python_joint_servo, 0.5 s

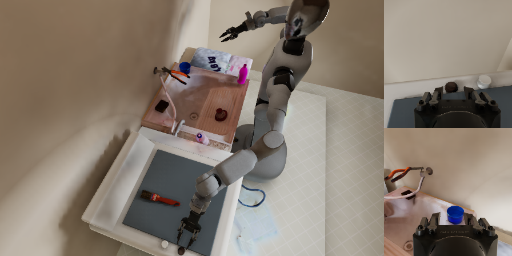R joints 6 -19 -47 134 87 -19 -7, 437 -265 288, 78 46 -42, 50 -86 0, 49. L joints 107 -7 -70 -39 -107 29 -34, 254 1079 179, 12 78 -61, 99 -14 1, 44. Camera 185 1154 1261, 18 -52 -84, -95 -32 0
right.servo_j([0.097, -0.324, -0.819, 2.334, 1.525, -0.328, -0.116])
right.gripper.move(0.049)
left.servo_j([1.874, -0.116, -1.228, -0.684, -1.865, 0.506, -0.596])
left.gripper.move(0.044)

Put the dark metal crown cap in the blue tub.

right.gripper.move(0.050)
left.servo_j([1.893, -0.049, -1.055, -0.599, -2.007, 0.459, -0.522])
left.gripper.move(0.046)
